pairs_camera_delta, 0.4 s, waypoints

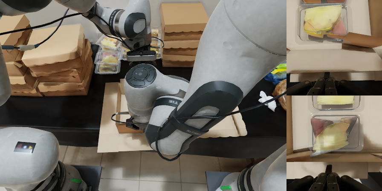R 4 132 698, 3 50 87, 100 -3 -1, 0. L 1 -90 889, 4 79 61, -100 3 3, 0. Camera 724, -3 -59 -81

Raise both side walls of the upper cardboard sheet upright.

R: position x=+0 y=+1 z=+0 rotation rx=-0.1 ry=-0.1 rz=-0.2 grip=+1 | L: position x=-5 y=+13 z=-29 rotation rx=+3.8 ry=-1.7 rz=-1.1
